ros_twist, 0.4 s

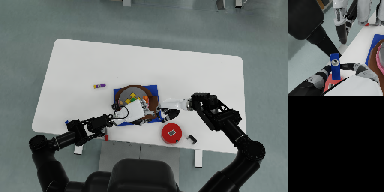R 341 -93 161, -66 45 -60, 72 60 -35, 14, tips 10 131 186, 14 167 205, -4 127 155, -24 136 149, -45 144 144. L 340 -54 197, -17 -91 -37, 63 -39 68, 16, tips 15 111 199, 12 162 213, 23 124 157, 41 135 149, 59 146 140. Camera 66 -23 1223, 34 1 -94, 9 -100 2

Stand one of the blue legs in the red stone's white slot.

right_twist: {linear: {x: 0.000, y: 0.000, z: 0.000}, angular: {x: 0.00, y: 0.00, z: 0.00}}
right_gripper: {position: 0.000}
right_thumb: {thumb_x: 0.000, thumb_y: 0.000, thumb_z: 0.000}
right_index: {index_x: 0.000, index_y: 0.000, index_z: 0.000}
right_middle: {middle_x: 0.000, middle_y: 0.000, middle_z: 0.000}
right_ring: {ring_x: 0.000, ring_y: 0.000, ring_z: 0.000}
right_little: {little_x: 0.000, little_y: 0.000, little_z: 0.000}
left_twist: {linear: {x: -0.002, y: -0.012, z: -0.006}, angular: {x: 0.00, y: 0.00, z: 0.00}}
left_gripper: {position: 0.019}
left_thumb: {thumb_x: 0.000, thumb_y: 0.000, thumb_z: 0.000}
left_index: {index_x: 0.000, index_y: 0.000, index_z: 0.000}
left_middle: {middle_x: 0.000, middle_y: 0.000, middle_z: 0.000}
left_ring: {ring_x: 0.000, ring_y: 0.000, ring_z: 0.000}
left_little: {little_x: 0.000, little_y: 0.000, little_z: 0.000}
